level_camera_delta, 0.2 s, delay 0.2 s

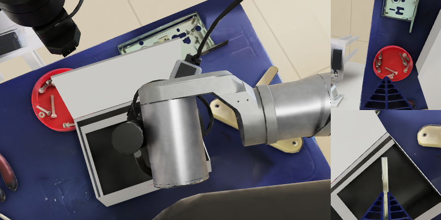R -2 804 208, -2 94 33, 93 14 -34, 8. L -173 727 334, 8 99 6, 60 0 -80, 0. Camera 905, 0 96 28, 100 0 0

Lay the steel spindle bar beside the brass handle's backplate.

R504489500501493500492 L500500500500500500500
